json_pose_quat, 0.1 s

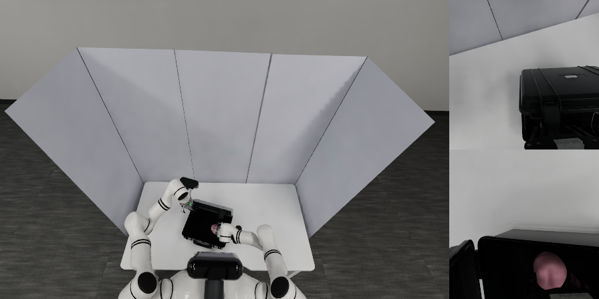R 382 3 72, 38 14 -91, -91 22 -35, 61. L 413 150 306, 19 -5 -98, -24 -97 0, 22. Camera -79 -13 1413, 65 -1 -76, 3 -100 3
{"right": {"position": [0.382, 0.003, 0.072], "rotation": [0.195, -0.621, 0.756, -0.069], "gripper": 0.061}, "left": {"position": [0.413, 0.150, 0.306], "rotation": [0.015, 0.987, -0.122, 0.098], "gripper": 0.022}}

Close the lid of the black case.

{"right": {"position": [0.377, 0.004, 0.086], "rotation": [0.196, -0.623, 0.754, -0.070]}, "left": {"rotation": [0.015, 0.988, -0.122, 0.099], "gripper": 0.000}}
